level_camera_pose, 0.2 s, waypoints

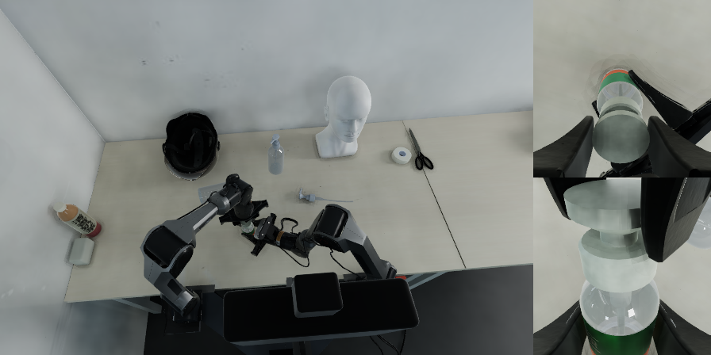R -92 1010 394, -84 35 41, 44 1 90, 45. L -94 931 396, 1 100 0, 93 -1 37, 38. Camera 1050, -2 85 52, 100 2 0
R477753348416535541544501590045 L476733349501600500593499537038

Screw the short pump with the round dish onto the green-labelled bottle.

R477753348416536540543501590039 L476733349500600501598501479035
